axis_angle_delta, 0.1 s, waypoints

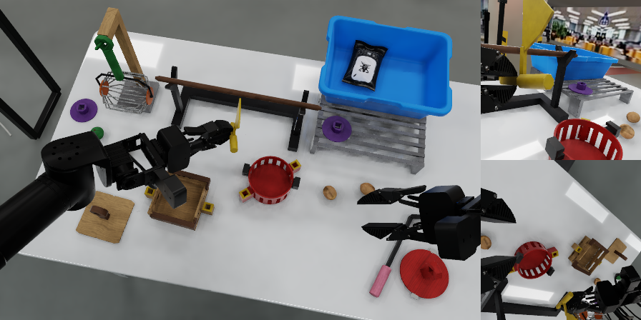R 361 -166 221, 7 70 -72, 83 35 42, 42. L 523 123 131, 61 -74 -29, -35 8 -93, 10. Camera 142 22 896, 39 7 -92, 18 -98 0

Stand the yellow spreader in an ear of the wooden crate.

right position: 0.4 3.9 1.6; rotation: 0.43 0.32 -0.84 17.5; gripper: 4.2
left position: -2.4 -2.2 1.7; rotation: -0.80 0.34 0.49 17.1; gripper: 0.0
